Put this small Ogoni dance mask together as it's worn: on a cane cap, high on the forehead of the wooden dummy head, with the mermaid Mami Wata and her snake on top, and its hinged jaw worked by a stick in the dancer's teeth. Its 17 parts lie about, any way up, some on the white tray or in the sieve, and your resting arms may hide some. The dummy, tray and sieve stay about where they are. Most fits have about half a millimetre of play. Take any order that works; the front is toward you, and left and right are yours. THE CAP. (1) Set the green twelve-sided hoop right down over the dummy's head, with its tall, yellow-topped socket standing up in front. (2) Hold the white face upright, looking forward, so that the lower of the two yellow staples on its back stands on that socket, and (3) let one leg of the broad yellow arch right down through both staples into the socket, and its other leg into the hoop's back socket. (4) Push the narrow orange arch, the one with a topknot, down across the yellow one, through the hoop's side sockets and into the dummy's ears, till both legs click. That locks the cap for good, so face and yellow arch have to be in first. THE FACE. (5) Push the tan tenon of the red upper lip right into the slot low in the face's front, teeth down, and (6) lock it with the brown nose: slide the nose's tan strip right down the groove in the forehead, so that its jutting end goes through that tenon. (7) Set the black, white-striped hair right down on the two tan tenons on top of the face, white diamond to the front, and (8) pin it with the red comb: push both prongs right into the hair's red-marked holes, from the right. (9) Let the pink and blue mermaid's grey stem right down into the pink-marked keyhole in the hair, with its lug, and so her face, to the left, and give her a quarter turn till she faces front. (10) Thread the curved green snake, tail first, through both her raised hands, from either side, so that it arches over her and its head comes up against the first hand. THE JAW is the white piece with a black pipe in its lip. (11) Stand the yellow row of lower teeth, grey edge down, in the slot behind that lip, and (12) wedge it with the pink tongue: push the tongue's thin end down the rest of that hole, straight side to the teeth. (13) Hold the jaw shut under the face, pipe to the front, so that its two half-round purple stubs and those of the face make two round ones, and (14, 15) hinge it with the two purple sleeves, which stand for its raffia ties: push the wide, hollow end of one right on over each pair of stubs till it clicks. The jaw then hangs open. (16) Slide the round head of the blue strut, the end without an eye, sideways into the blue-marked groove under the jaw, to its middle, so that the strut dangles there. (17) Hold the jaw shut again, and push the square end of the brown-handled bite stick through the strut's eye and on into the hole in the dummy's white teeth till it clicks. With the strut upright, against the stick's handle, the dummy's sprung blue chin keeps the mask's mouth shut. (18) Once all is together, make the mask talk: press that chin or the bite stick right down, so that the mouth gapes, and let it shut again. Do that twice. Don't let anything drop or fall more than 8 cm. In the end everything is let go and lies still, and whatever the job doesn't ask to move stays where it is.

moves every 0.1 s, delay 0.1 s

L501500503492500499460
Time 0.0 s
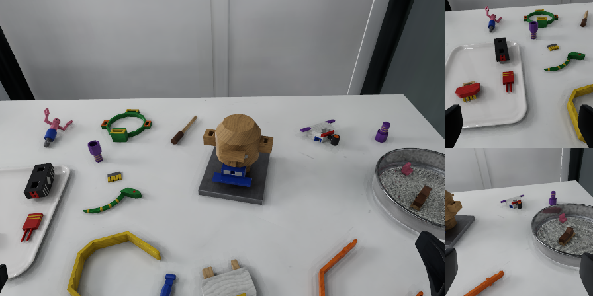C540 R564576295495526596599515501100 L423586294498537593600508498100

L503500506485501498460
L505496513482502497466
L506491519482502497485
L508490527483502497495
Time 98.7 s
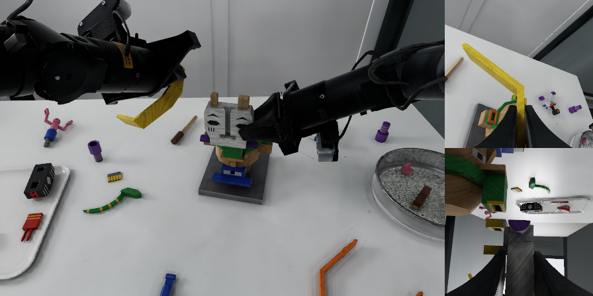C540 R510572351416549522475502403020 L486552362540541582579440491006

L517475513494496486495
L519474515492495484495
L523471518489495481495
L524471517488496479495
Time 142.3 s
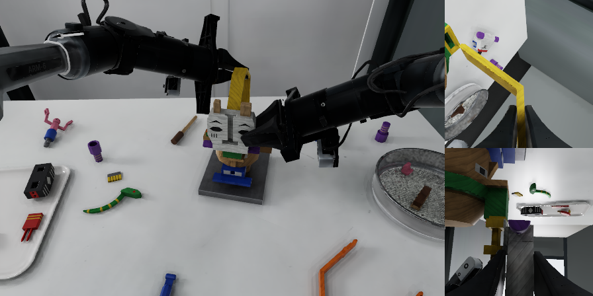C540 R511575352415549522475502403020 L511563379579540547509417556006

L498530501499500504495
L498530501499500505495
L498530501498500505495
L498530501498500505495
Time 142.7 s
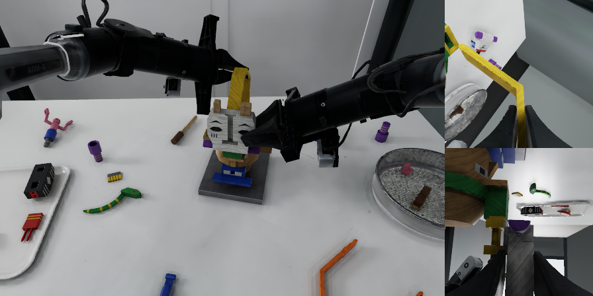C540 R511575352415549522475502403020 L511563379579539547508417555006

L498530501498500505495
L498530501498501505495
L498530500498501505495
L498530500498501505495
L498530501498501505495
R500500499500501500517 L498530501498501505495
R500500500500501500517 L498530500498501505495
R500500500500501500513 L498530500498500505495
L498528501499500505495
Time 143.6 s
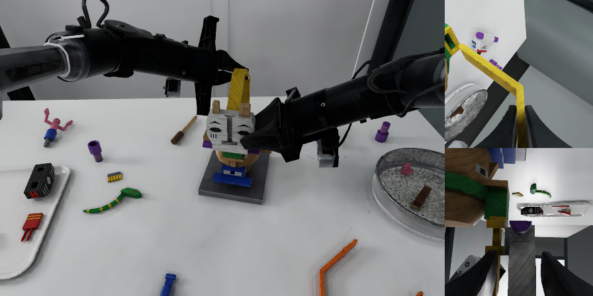C540 R511575352416549523475502403035 L511564379579540547509418556006

L498526501499501505495
L499513501
L499504500
L499504500
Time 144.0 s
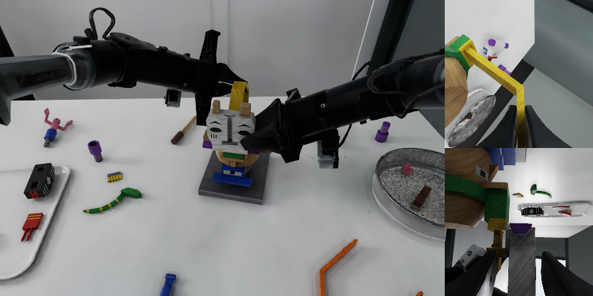C540 R511576352416549523475501403035 L511570379577543546511419557006

L499504500
L499504500
L499504500
L499504500
L499504500
L499504500
L498504500
L497505499501500501495
L497505499
L496506498502500500495
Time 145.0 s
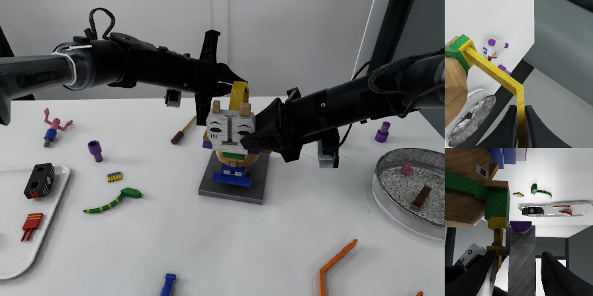C540 R511576352416549523474502403035 L510570379578543547511418557006

L497506498
L497506499
L497507500
L498507500
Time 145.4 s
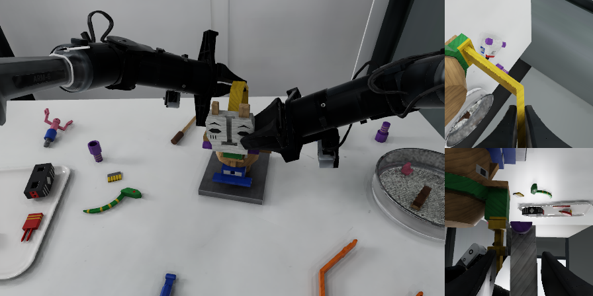C540 R511576352416549523474502403035 L510569379578541547509418556006

L498507499
L498507499
L497507500
L498507500
R509496497 L498504500500500501517
R517491495500499500500 L499501500500500500517
R523489491503496497500 L491498496499500500511
R525490488505493493500 L484487490
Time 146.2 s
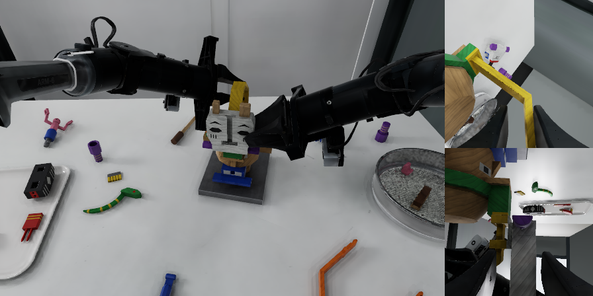C540 R515573351416548524474503403035 L509572380577542548510417555021

R523498482507489488500 L480483485502502501500
R521505477507486484500 L476479484505503502500
R519513473507483482500 L479480483510506506500
R518518470506482482500 L482478484514509509500
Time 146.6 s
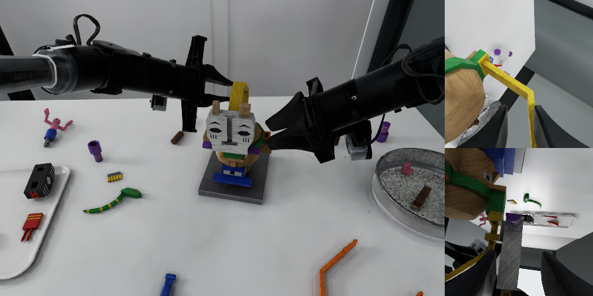C540 R521572345421558518487513402035 L502572377575544550515416552022

R517522468505481482500 L485476486517510511500
R517524467505481482500 L486478487518511511500
R516525467504480482488 L487482487518511512500
R515525467504479483488 L487485487518511512500
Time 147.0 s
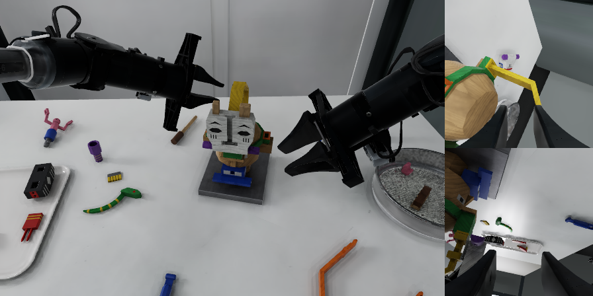C540 R525577337429570509506519402033 L498570374573546550531412536022

R514524468504478484494 L487487488517511513528
R513524469504477484500 L487488489517511513528
R512523470504477485500 L486489489517511513515
R512523471503477486500 L486490489517511513500
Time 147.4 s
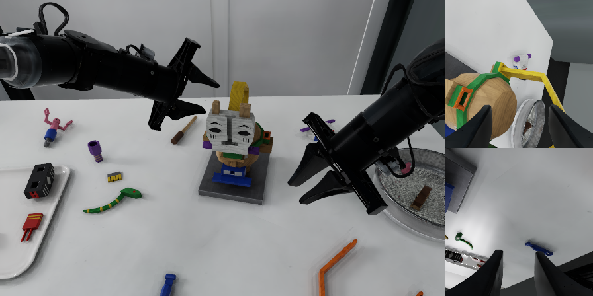C540 R527585327441581498531521407024 L495571371572549549549414515049

R512523474503477486500 L486490490517511512500
R512522476503476487500 L486490490517511512500
R512521478504476487500 L485490491517511513500
R511520480504476488500 L485490491517511513500
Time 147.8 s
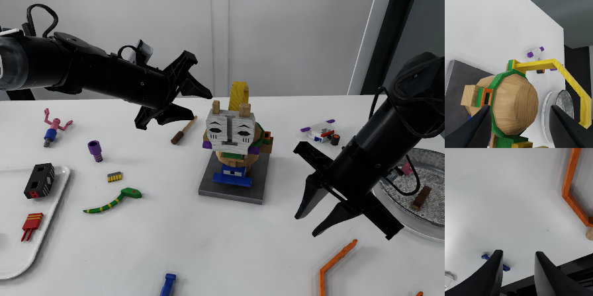C540 R529591317454588487556517419024 L491573367570552548563422493049

R510519482504476489500 L485489492517511513500
R510518484503476489500 L485489493517511512500
R508513490502482492500 L490488495512507508500
R508512491502483493500 L491487495511507507500
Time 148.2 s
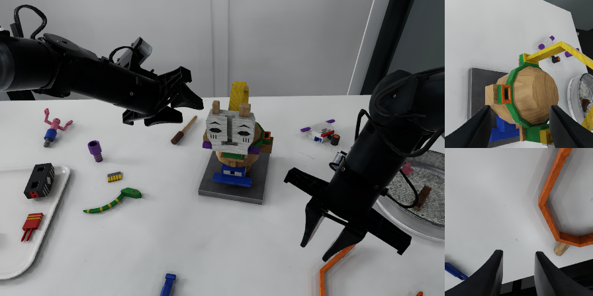C540 R530597310467592480575513435024 L487575365568555548572436472049

R507513491502483493500 L491487495511507507500
R507512491501484493500 L491487496511506507500
R507512493501484493500 L491487496510506506500
R507511494501484493500 L492487496510506506500
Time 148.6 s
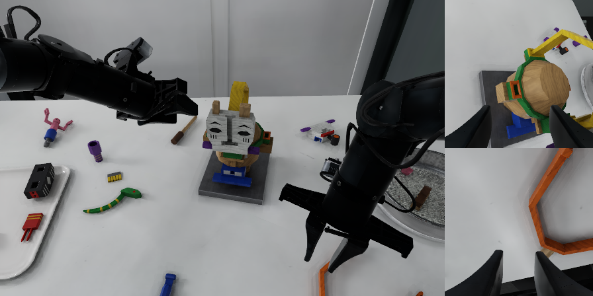C540 R530599306475594478585510449024 L485576364567557548574447459049

R506512494501483493500 L492486496511507506500
R506510496501487495500 L494486497508505504500
R506510496501485494500 L494486497510506506500
R507510496502481493500 L493486497512508508500
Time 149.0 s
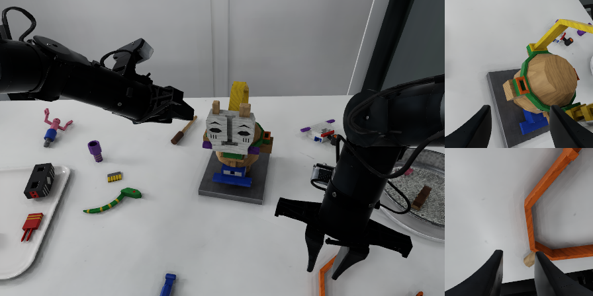C540 R531601303484596477593507463024 L483577363566558548575459448049

R506509497501484493500 L494486497510507506500
R506507498500490495500 L496486498506504503500
R505506500500495497500 L497485498
R504505500500497498500 L498485498
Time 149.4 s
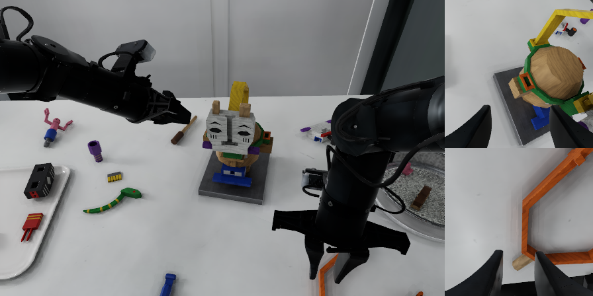C540 R531603302490597476597504474024 L482578362565559548573468440049

R504505500499497498500 L499484498501499498500
R504504500499497498500 L499484498501499497500
R503503500 L499487499
R502502500 L500492499
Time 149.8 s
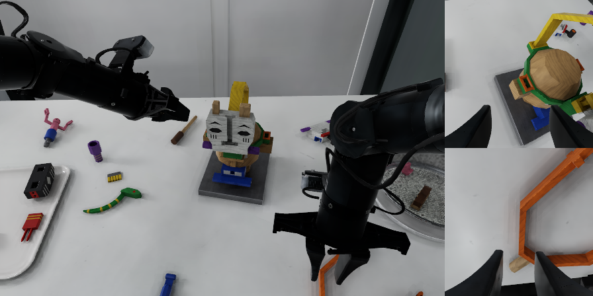C540 R532604302492597476597502476024 L481575362565558549573470439049

L501496499
L502497499
L502498499
L501498500
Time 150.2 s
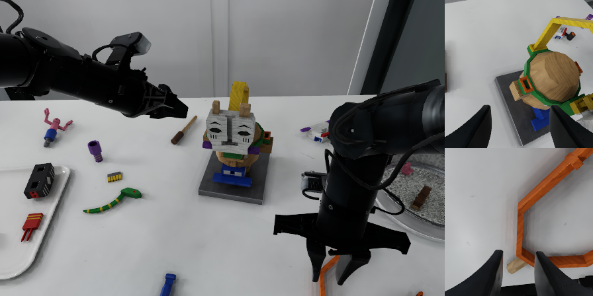C540 R533604302493597476597502477024 L481574362565558549574469440049

hold
hold
hold
R499508498501500500500
R499515497
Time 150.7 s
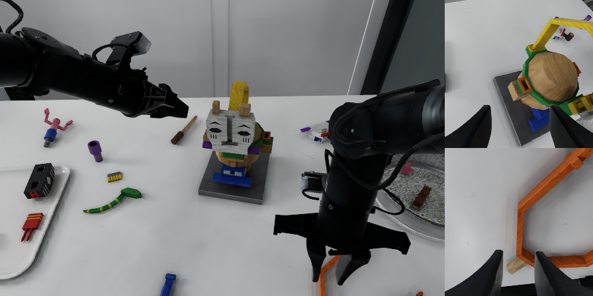C540 R533604302493597475597502477024 L481574362565558549573468440049

R499518496
R499517497
R499514497
R499512497
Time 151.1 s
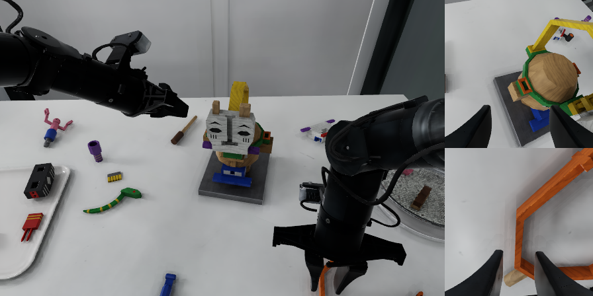C540 R533610301494597476598501478024 L481574362565557549573468440049

R499511497
R498510498
R497508498
R497507498
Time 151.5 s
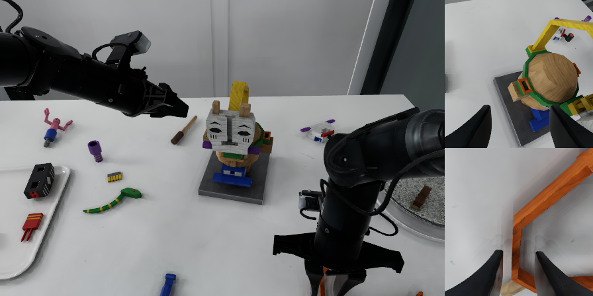C540 R533613300494597477598501479024 L481574362565557549573468440049

R497507497
R498505497
R498503498
R498501499
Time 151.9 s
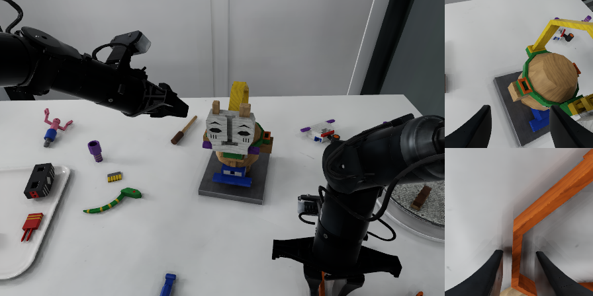C540 R533615299494597477598501479024 L481574362565557549573468440049

R498501499
R498500499
R498500499
R498500499
hold
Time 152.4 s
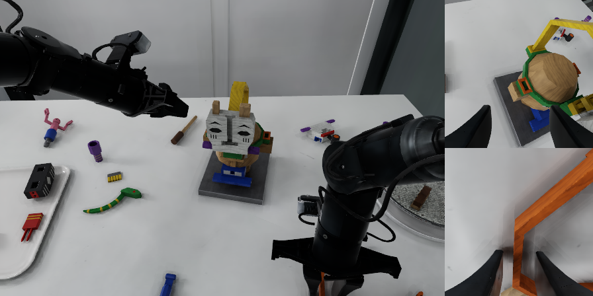C540 R533615299494597477598501478024 L481574362565557549573468440049

R499500500501501500483
R500500500501500500483
R500500500501500500493
hold
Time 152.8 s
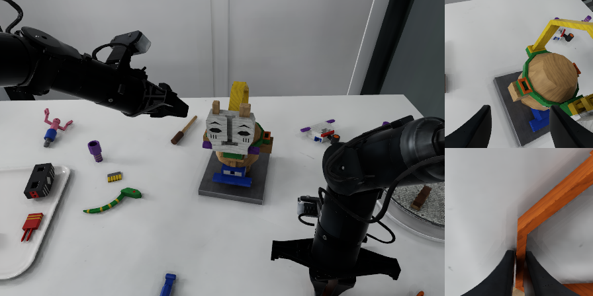C540 R532615299493597477598502478006 L481574362565557549573468440049

hold
hold
R500500500500500499495
R500500500500500499495
R500500500500500500495
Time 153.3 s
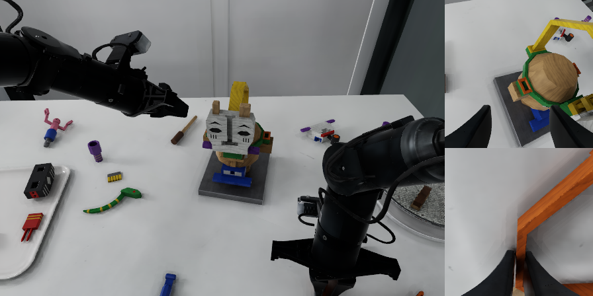C540 R532615299493597477598502478006 L481574362565557549573468440049

hold
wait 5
R499490500501502502495
R498481499503503504495
R496474501506508508495
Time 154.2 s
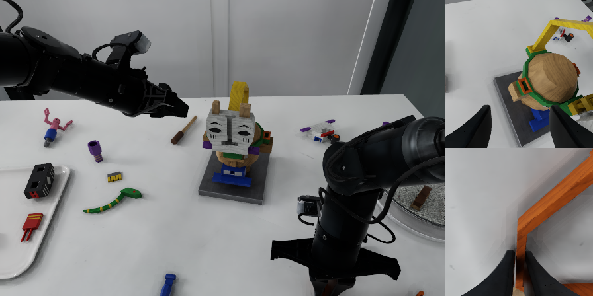C540 R532613299492597479597504478006 L481574362565557549573468440049

R494472501508512511495
R494473504509516513495
R493474509510517513495
R493476515510518513495
